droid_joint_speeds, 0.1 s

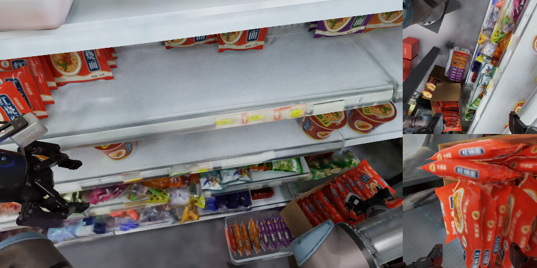R joints 23 -12 127 -246 -62 -91, 425 -648 -456, 66 -35 -66, -31 68 -67, 87. L joints 58 -148 127 -94 -104 28, 212 255 102, 23 -44 -87, 89 46 0, 87. Camera 73 1 511, 54 7 -84, 6 -100 -4

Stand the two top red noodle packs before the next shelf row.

[-0.01, 0.00, 0.01, 0.00, 0.01, -0.01, 0.00, 0.00, 0.00, 0.00, 0.00, 0.00, 0.00, 0.00]
